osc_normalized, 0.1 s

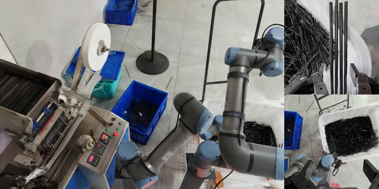R 301 -429 1202, 26 -9 -96, -34 -94 0, 88. L 221 -388 514, -11 -8 -99, -60 80 0, 47. Camera -537 137 2062, 63 0 -78, 0 -100 0

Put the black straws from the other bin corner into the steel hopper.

[0.000, 0.000, 0.000, 0.000, 0.000, 0.000, -1.00, 0.000, 0.000, 0.000, 0.000, 0.000, 0.000, 0.85]
